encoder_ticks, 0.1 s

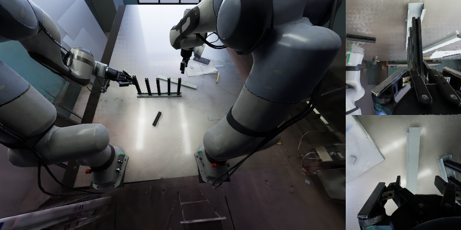R joints 10 17 2 -115 0 132 -56, 586 -173 146, -1 -1 -100, -92 38 0, 76. L joints 10 13 2 -134 -65 108 147, 466 177 145, 0 -87 -50, 100 0 0, 20. Camera -108 -42 704, 49 -5 -87, -4 -100 3
2157,2243,2067,738,2047,3553,1410,76,2163,2201,2068,519,1314,3276,3722,20

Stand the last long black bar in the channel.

2157,2251,2067,731,2048,3569,1408,76,2162,2203,2068,513,1310,3280,3731,0
